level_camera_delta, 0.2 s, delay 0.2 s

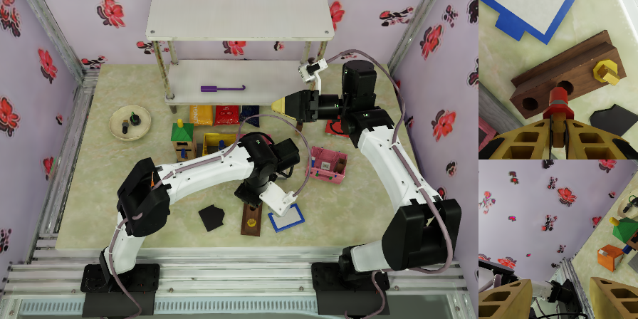R 88 605 479, -99 10 9, 14 82 56, 40. L 47 840 356, 2 100 2, -57 3 -82, 10. Camera 952, 0 87 49, 100 0 0

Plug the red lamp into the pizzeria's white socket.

R500500500500500500499 L496451497501490463490
